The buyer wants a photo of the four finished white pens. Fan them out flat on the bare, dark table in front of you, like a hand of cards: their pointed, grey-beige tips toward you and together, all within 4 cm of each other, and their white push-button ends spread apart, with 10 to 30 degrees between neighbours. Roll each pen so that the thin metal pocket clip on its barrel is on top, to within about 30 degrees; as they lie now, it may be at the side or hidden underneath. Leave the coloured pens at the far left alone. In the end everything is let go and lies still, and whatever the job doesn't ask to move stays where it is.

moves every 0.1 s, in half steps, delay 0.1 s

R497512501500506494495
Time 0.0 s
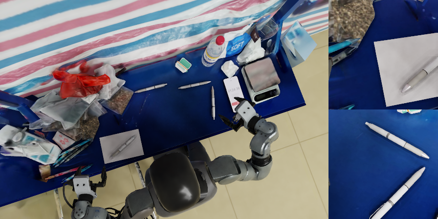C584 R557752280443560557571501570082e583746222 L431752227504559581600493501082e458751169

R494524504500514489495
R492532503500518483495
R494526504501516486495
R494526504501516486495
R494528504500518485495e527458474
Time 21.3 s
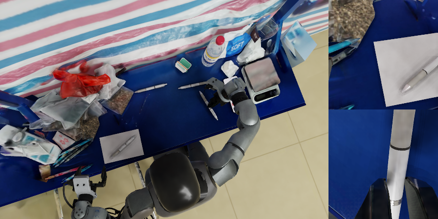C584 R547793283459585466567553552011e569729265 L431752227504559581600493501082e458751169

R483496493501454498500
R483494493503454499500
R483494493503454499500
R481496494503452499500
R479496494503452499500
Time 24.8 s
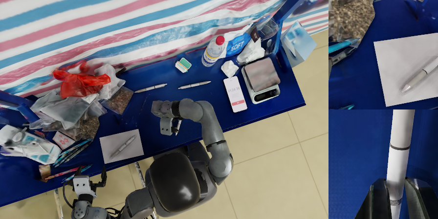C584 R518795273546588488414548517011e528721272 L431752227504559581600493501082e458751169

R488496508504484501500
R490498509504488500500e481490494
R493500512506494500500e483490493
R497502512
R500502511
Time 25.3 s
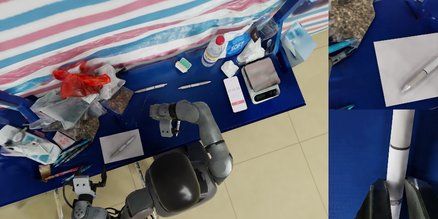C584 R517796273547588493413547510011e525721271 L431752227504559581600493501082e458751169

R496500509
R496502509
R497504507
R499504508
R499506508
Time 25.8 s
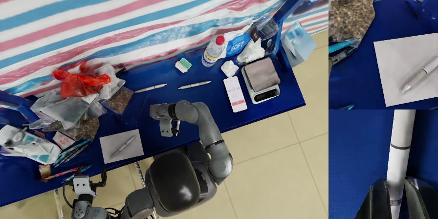C584 R517797274547588493413548510011e525722270 L431752227504559581600493501082e458751169

R499508508e487498495
R499506508e487496495
R499506508
R500506506
R499506508
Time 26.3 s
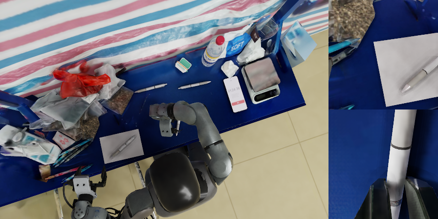C584 R517797274548587493413549510011e523721270 L431752227504559581600493501082e458751169

R497506507
R497504507
R499504508
R500506506
R499506508
R499506508
R498504506
R500504506
R500506506
R499502508504502501514
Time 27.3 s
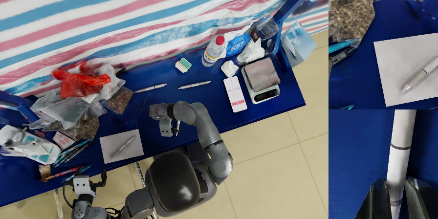C584 R517797274548587493413549510011e523721270 L431752227504559581600493501082e458751169

R499500508504502501514
R497496507503502503510
R493496508504502506500
R486488507504502506500
R484476509505502504500
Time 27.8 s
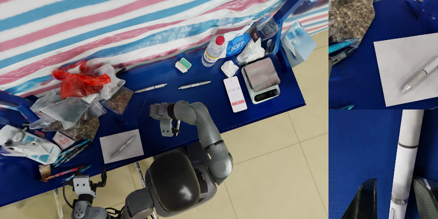C584 R517797274548587493413549510023e524719270 L431752227504559581600493501082e458751169

R484470509
R488466504505502515500
R489464500507504531500
R493474497505502526500
R491478490505500526500
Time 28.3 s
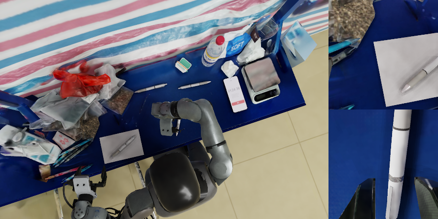C584 R516791274536593494408537514024e528713272 L431752227504559581600493501082e458751169

R488474493506502533500
R490476498507502526500
R492486499504498512500
R490494503503496503500
R493492508
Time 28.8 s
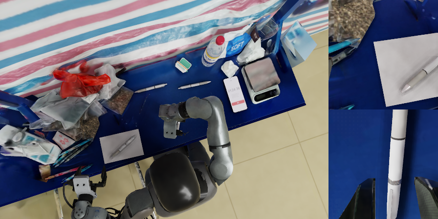C584 R515789272524597494404524516024e533707273 L431752227504559581600493501082e458751169

R493492508
R493494508
R492492510
R492492510
R493492508
R492492510
R494494510
R494494509
R494492510
R494492510
R486494509507504505500e498496499
R466500510507510516500e498502499
R437506512510522530500e499512502
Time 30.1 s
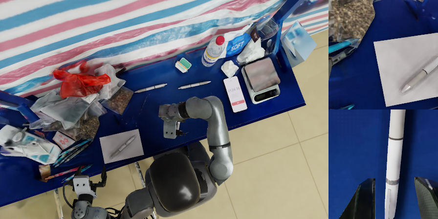C584 R513789273520598496404521517024e533709273 L431752227504559581600493501082e458751169

R412510515509532542500e499522502
R391506530514546553500e500530504
R383496546518556559500e501534503
R386486560521564560500e504538501
R401478575525572557500e504538501
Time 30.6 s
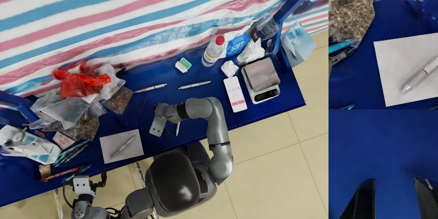C584 R493793277484599503414484549024e534715274 L431752227504559581600493501082e458751169

R424474588525576551500e504538500
R454472594524576542500e505536498
R482474594524572533500e508534497
R503476585523566524500e508530497
R515480571519556516500e506526496
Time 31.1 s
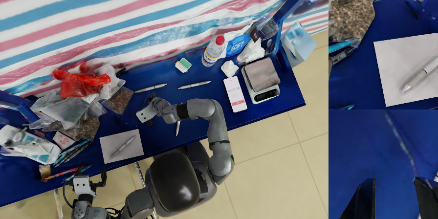C584 R485791294467588533459455579024e536724273 L431752227504559581600493501082e458751169

R517482554515544510500e503518497
R511484537510528506500e501508498
R503484520506514502500e498500499
R496486511504506501500
R493488508
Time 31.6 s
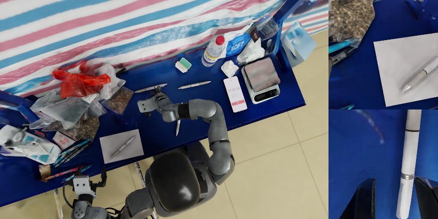C584 R489790300473585545476449583024e537728273 L431752227504559581600493501082e458751169

R493488508
R493486508
R493486508
R493488508
R493488508
R493488508
R493488508
R493488508
R493486508
R493486508
R493488508
R491492518510500506495
R490498526517502507495
R486500531520502508500
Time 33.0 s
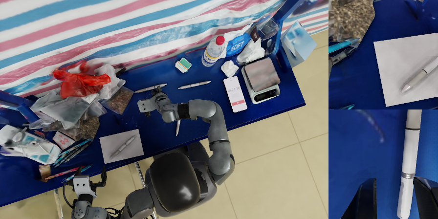C584 R489791301472583548478446581020e536729272 L431752227504559581600492501082e458751169

R488494525515502506500
R490494524515500506500
R490496524516500504500
R490498524517500505500
R490496524516502504500
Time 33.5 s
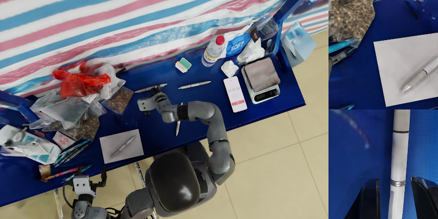C584 R488793305470578555480438576020e536732271 L431752227504559581600492501082e458751169

R491494522514502503500
R491496518510500502500
R493498512507500503500
R494500509
R494500509
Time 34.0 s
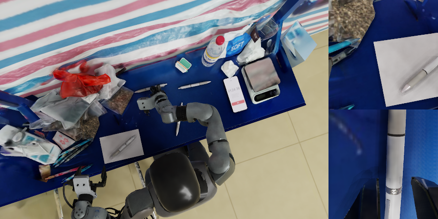C584 R488795306470575559482435574020e535734270 L431752227504559581600492500082e458751169

R492498510
R493496508
R494498509
R496498505
R495498507
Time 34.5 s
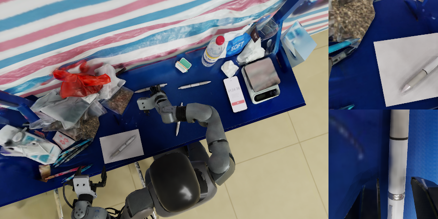C584 R487796307469574560483433573019e535735270 L431752227504559581600492500082e458751169

R497500507
R496500509
R496502509
R498502506
R500502504
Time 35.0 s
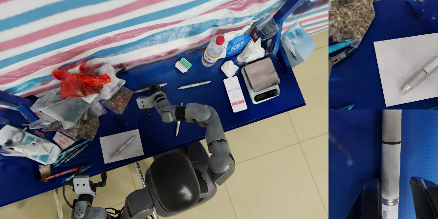C584 R486796309468572561483432572019e534736269 L431752227504559581600492501082e458751169

R501506503
R501508503
R502508501
R503508499
R503508497
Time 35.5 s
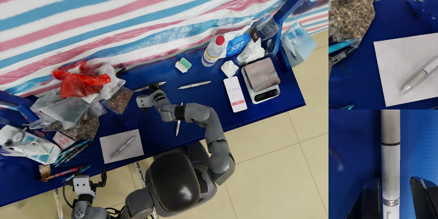C584 R485796310468572562484431571018e533736269 L431752227504559581600492500082e458751169

R504508495495500496500
R504508495495500496500
R505508493495500496500
R505508493
R505508493
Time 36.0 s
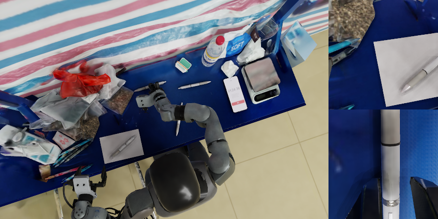C584 R485796310468572562484431571018e533736269 L431752227504559581600492500082e458751169

R506508496
R506506496
R506508496
R505508493
R506508496
R506510491495500496495
R506512490495500496495
R506512490497500497495
R506510491497500497495
R506508491497500497495
R505508493497500497495
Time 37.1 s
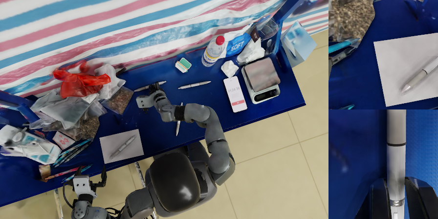C584 R485797310468572562483431571011e533736269 L431752227504559581600492500082e458751169

R505508493495500496495
R505508493495500496495
R505508493495500496508
R505508493
R505508493
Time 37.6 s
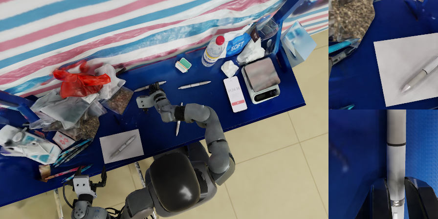C584 R485797310468571562483431571011e533736269 L431752227504559581600492500082e458751169

R505508493
R505508493
R505508493
R505508493
R505508493
R504506495
R504506495
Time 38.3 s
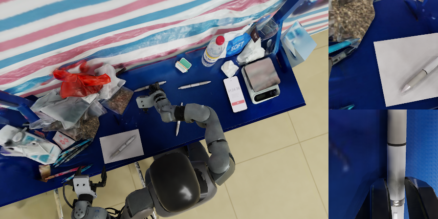C584 R485797310468572562483431571011e533736269 L431752227504559581600492500082e458751169

R504506495
R504506495
R504506495
R504506495
R504506495
R504506495
R504494495
R504482495
R502480494
R502478490494488500500
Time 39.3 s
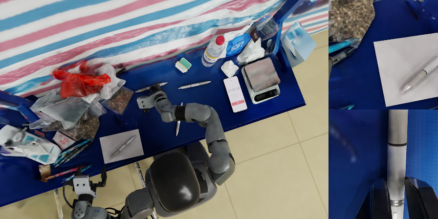C584 R487797308471575559481435573011e535735270 L431752227504559581600492500082e458751169

R501472487487476499500
R494474487491474501500
R488476482488468502500
R493476480487464499500
R492474493493474502500
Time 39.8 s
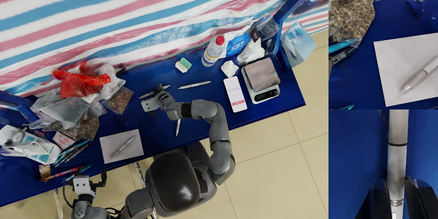C584 R491796303466584542465447577011e540730273 L431752227504559581600492500082e458751169

R489478485491470501500
R493478484488466497500
R498476482487460495500
R498478478485458494500
R499480480486458492500
